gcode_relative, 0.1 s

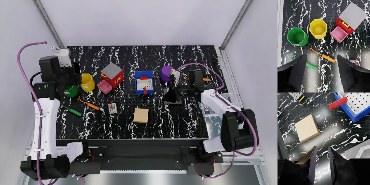R 279 -121 122, 22 85 -47, 84 -41 -35, 19. L 299 326 289, 81 0 -58, 0 -100 0, 61. Camera -176 11 952, 51 1 -86, 0 -100 -1

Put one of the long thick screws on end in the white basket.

T1 G91 G1 X1.5 Y-13.9 Z-1.0 A-1.7 B1.2 C-1.9 S18.2
T2 G91 G1 X0.0 Y0.0 Z0.0 A0.0 B0.0 C0.0 S61.8
